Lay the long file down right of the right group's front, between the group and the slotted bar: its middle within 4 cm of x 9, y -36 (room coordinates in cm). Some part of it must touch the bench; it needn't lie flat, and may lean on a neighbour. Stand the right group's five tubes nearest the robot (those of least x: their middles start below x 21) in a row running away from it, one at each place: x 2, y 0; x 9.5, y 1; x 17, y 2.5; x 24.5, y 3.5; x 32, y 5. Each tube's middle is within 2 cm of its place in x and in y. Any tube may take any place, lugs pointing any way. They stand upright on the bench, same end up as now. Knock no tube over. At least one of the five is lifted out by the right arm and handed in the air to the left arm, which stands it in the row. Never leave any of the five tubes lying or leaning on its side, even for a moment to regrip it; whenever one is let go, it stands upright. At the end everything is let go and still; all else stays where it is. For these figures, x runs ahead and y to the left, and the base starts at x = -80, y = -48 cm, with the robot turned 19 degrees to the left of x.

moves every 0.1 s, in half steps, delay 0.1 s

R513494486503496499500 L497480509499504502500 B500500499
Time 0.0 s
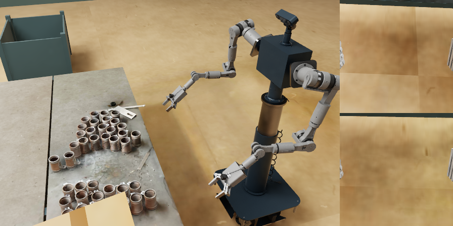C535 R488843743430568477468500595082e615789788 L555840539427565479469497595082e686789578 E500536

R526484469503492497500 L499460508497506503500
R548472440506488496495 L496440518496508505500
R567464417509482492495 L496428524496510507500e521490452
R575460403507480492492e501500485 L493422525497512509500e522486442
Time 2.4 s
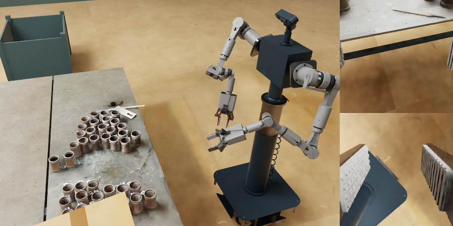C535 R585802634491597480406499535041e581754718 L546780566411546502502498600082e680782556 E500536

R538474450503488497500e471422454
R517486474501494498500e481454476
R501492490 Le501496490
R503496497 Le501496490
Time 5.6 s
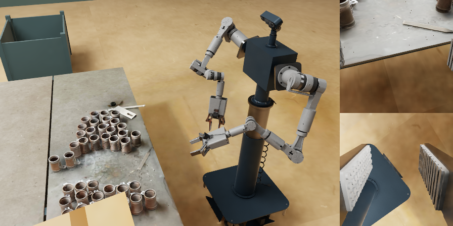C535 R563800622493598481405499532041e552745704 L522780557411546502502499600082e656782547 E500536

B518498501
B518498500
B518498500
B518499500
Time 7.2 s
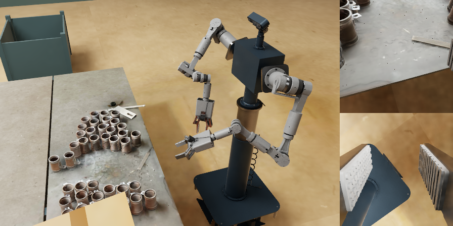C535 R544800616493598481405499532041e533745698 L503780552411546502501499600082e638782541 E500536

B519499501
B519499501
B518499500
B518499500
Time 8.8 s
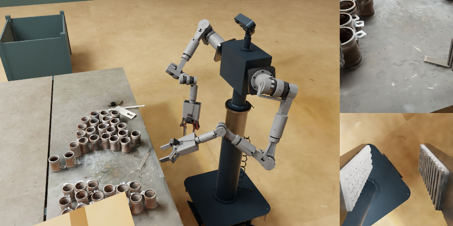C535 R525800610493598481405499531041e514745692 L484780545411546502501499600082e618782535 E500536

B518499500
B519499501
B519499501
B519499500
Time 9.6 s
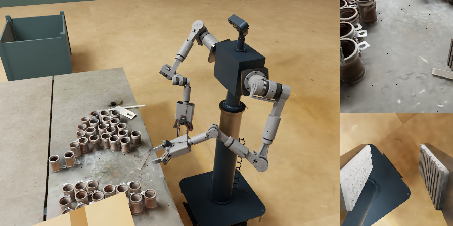C535 R515800607493598481405499531041e504745688 L474780542411546501501499600082e609782532 E500536

B519499500
B519499500
B519499500
B518499500
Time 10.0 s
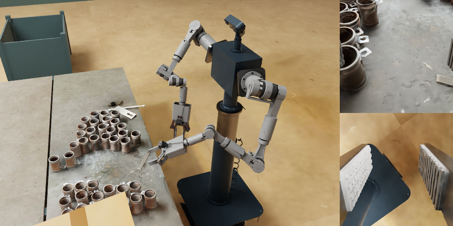C535 R511800605493598481405499531041e499745687 L470780541411546501501499600082e604782530 E500536

B518499500
B518499500
B518499500
B519499501
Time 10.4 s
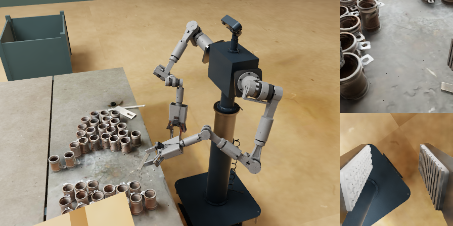C535 R506800604493598481405499531041e495745685 L465780539411546501501499600082e600782529 E500536

B519499500
B518498500
B518498500
B518499501
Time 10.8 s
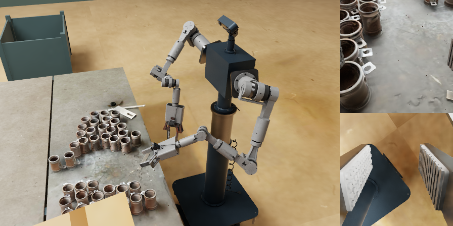C535 R502800602493598481405499531041e490745684 L461780538411546501501499600082e595782527 E500536

B518499501
B519499500
B519499500
B519499500
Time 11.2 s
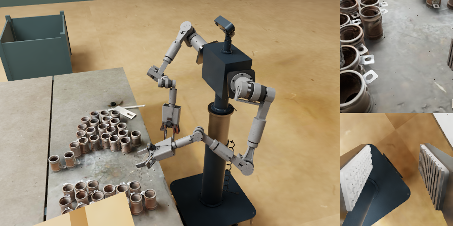C535 R497800601493598481405499531041e485745682 L456780536411546501501499600082e590782526 E500536

B518499500
B518499500
B518499500
B518499501
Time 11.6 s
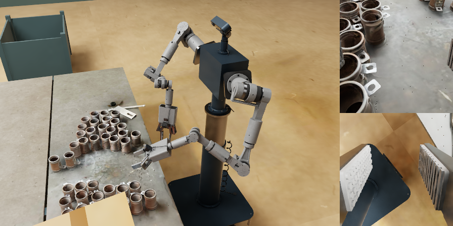C535 R492800599493598481405499531041e481745681 L451780535411546501501499600082e586782524 E500536

B519499500
B519499500
B519499500
B518499501
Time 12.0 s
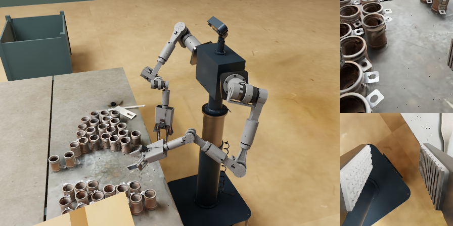C535 R487800597493598481405499531041e476745679 L447780533411546501501499600082e581782523 E500536

B518499501
B518499500
B518499500
B519499500
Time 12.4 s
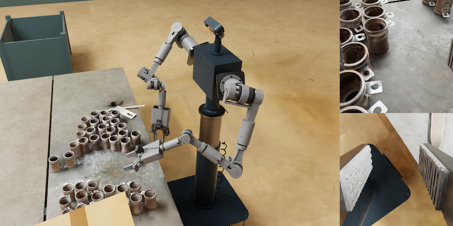C535 R482800596493598481405499531041e471745677 L441780531411546501501499600082e576782521 E500536

B519499500
B519498500
B518498501
B518499501
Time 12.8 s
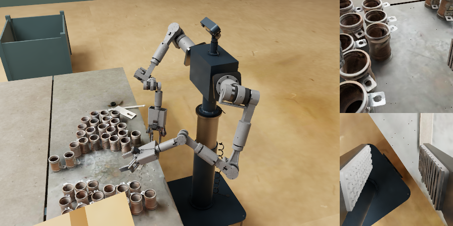C535 R477800594493598481405499531041e466745676 L437780530411546501501499600082e571782520 E500536

B518499500
B518499500
B519499500
B519499500
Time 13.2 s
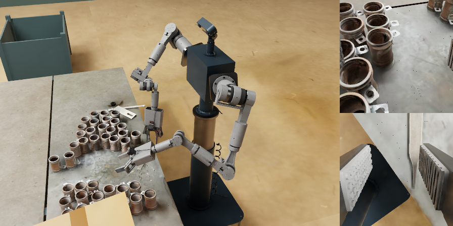C535 R473800593493598481405499531041e461745674 L432780528411546501501499600082e566782518 E500536

B519499500
B518499500
B518499501
B518499501
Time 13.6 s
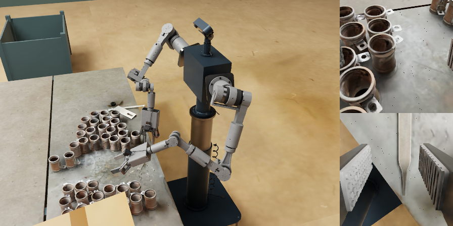C535 R468800591493598481405499531041e456745673 L427780526411546501501499600082e562782517 E500536

B518499500
B514499500
B509499500
hold
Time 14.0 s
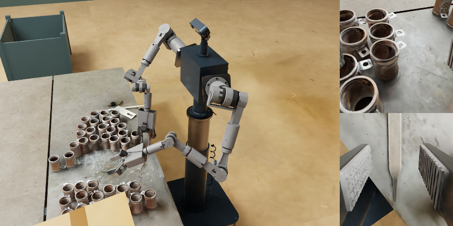C535 R464800590493598481405499531041e453745672 L424780525411546501501499600082e559782516 E500536

hold
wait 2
R498524493
R498548487
R499572485503500499500e498496499
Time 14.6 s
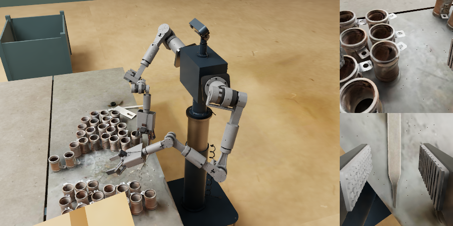C535 R464805588493598480405499531041e453745672 L424780525411546501501499600082e558782515 E500536

R498582480e493486495
R493566491
R496546501
R499524502
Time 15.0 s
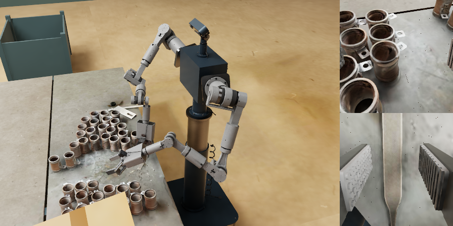C535 R464818585493598480405500531041e453745672 L423780525411546501501499600082e558782515 E500536

R501508503e494490498
Re493488495
R498498499
hold
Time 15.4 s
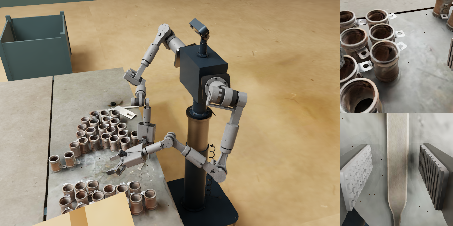C535 R464819586494598481405500530041e452745672 L423780525411546501501499600082e558782515 E500536

hold
hold
hold
R496510499500504500500
R494518498500506500500
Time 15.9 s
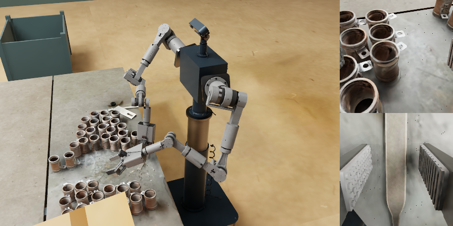C535 R463820585493598481405499531041e452745672 L423780525411546501501499600082e558782515 E500536

R497516501502504501493
R500510500500500500493e489484496
R503504499500500500461e485484499
R493500502501500503468
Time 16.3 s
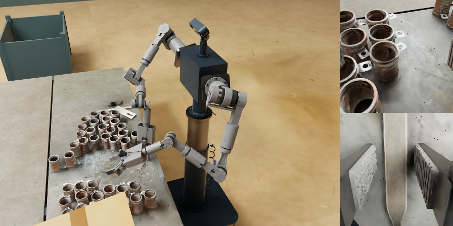C535 R463821585493598481406500534021e452744672 L423780525411546501501499600082e558782515 E500536

R502504505502498501480
R504500501500500500482
R502500501500500500482
R500500500500500500482
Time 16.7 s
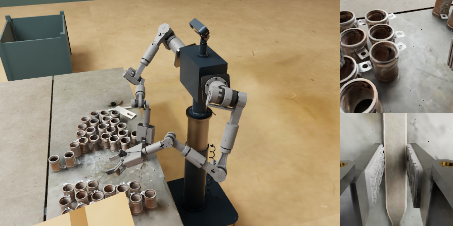C535 R463821585492598480405499532019e451743672 L423780525411546501501499600082e558782515 E500536

R499480502
R501460503
R497422509
R493392521500496500490e453446502
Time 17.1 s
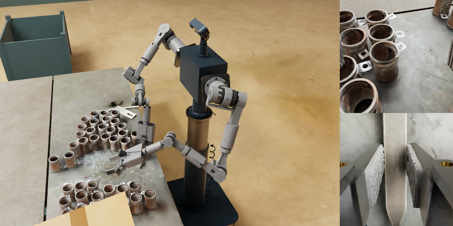C535 R463814588493598482405499532019e447740673 L423780525411546501501499600082e558782515 E500536

R483396549497494501490e431452527
R473414577499494502490
R465446604500494500490
R464472614497494501490
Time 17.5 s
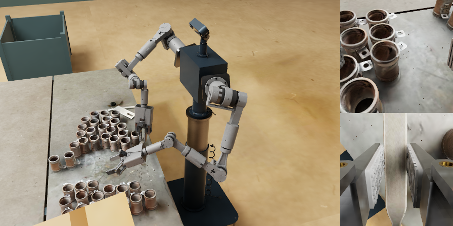C535 R459794605494598480404499527019e433735684 L424780525411546501500499600082e558782515 E500536

R463492623499496502490
R466500624500496500490
R466502626500494500490
R463500621502494501490
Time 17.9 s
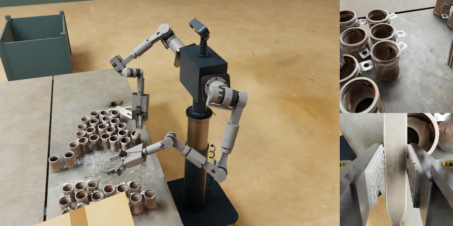C535 R453794628494598480403499523019e422737703 L424780525411546501500499600082e558782515 E500536

R464500625
R464500625500496500490
R471518606
R474534584500498500490
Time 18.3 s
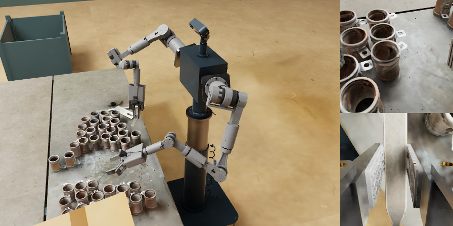C535 R447796654497598480402501520019e414734728 L424780525411546501501499600082e558782515 E500536

R484572550502496501490
R482602527e506514538
R501600509e517542519
R504582506
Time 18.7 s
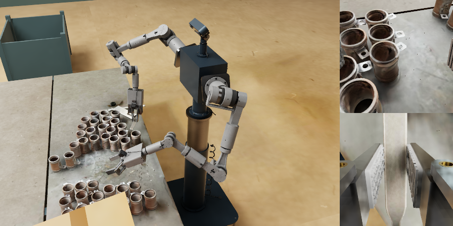C535 R445813660496598481402500519019e413732739 L423780525411546501501499600082e558782515 E500536

R503556503
R503536503
R502516501
Re496492499
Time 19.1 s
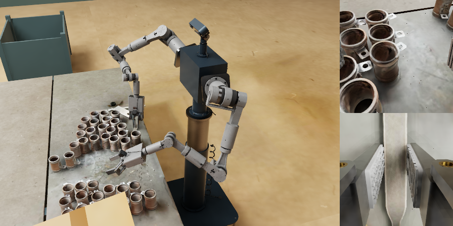C535 R445821660496598481402500519019e415736740 L423780525411546501501499600082e558782515 E500536

Re494490498
hold
hold
R500498500500498500514
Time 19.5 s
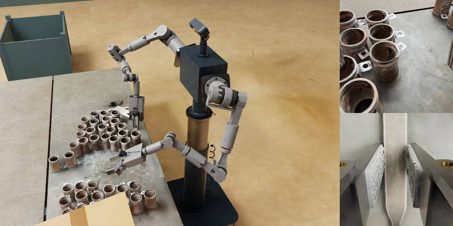C535 R445821659496598481402499518019e414736739 L423780525411546501501499600082e558782515 E500536

R500498500500498500514
R500480500502498501513
R500464500502496501506
R499428497504492499500e475436474
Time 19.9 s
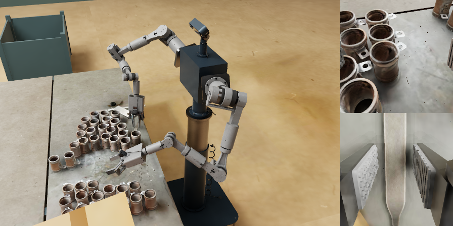C535 R445818659496598481401499517030e413731737 L423780525411546501501499600082e558782515 E500536

R498398499508488501500e468412463
R491394490508486503500
R489404488508488501500
R475442462508486501500
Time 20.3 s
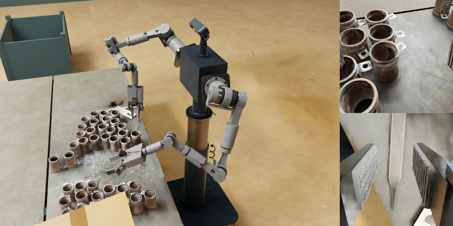C535 R444796658498599489400499507030e409718727 L423780525411546501501499600082e558782515 E500536

R461474435510482501500
R453496418513482498496
R446504407513482498500
R461504429511486500500
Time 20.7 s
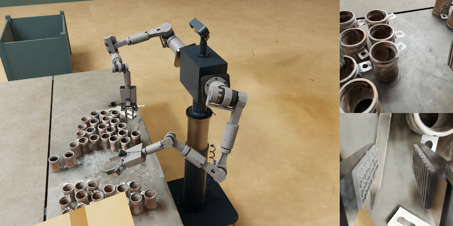C535 R434795643499600498400499495027e410714716 L423780525411546501501499600082e558782515 E500536

R478502454506492500500
R490500480
R498498493
hold
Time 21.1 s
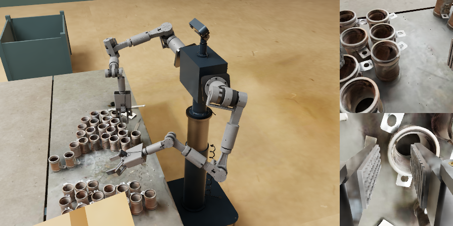C535 R431795637499600500400499492026e412714707 L424780525411546501500499600082e558782515 E500536

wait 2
R502512505
R504524508
R504530508
R502530507
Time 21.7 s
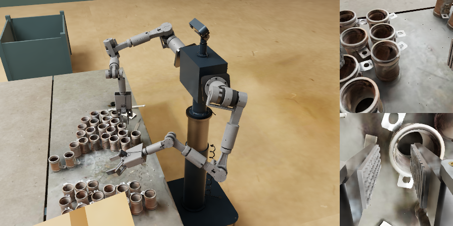C535 R431799638499600500400499492026e412716707 L424780525411546501500499600082e558782515 E500536

R501530504
R499530502
R502528501
R502526501
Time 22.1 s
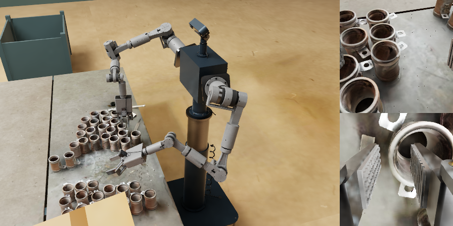C535 R432805639499600500400499492026e413719708 L424780525411546501500499600082e558782515 E500536

R500514500
R499504502
hold
hold
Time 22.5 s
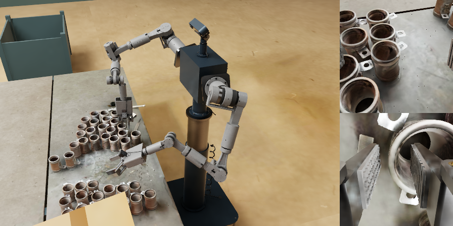C535 R432807639499600501400499491026e413720708 L424780525411546501500499600082e558782515 E500536

R500500500501500498474
R501500498501500498474
R498500499500500500485
R500500500500500500492
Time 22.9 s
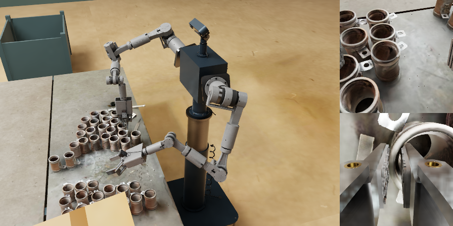C535 R432807639500600501400500491009e413720708 L424780525411546501500499600082e558782515 E500536

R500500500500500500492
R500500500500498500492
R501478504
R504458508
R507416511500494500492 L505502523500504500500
